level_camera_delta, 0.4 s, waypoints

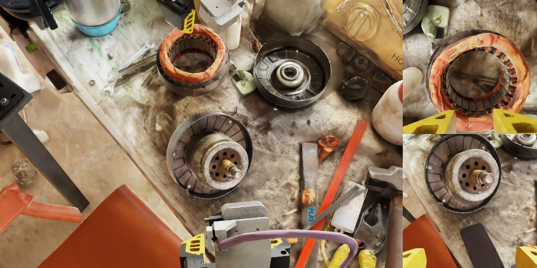R 29 541 116, -7 59 81, 100 -1 9, 61. L -16 561 454, 12 97 -20, -75 -5 -66, 25. Camera 693, -1 90 43, 100 1 0

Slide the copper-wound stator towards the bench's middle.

R500500500500500500499 L491550495501500496477
